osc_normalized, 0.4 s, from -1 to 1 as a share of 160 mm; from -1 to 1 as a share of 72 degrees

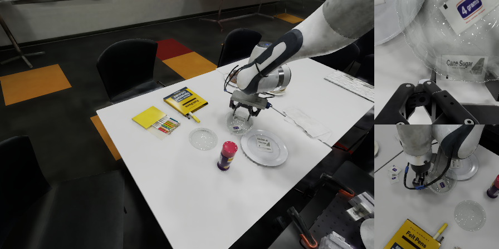R 599 -107 9, 0 0 -100, 90 44 0, 67. Camera 249 528 618, 53 -45 -72, -59 -80 7

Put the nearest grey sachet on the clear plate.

[-0.004, 0.003, 0.000, 0.000, 0.000, 0.000, -0.51]
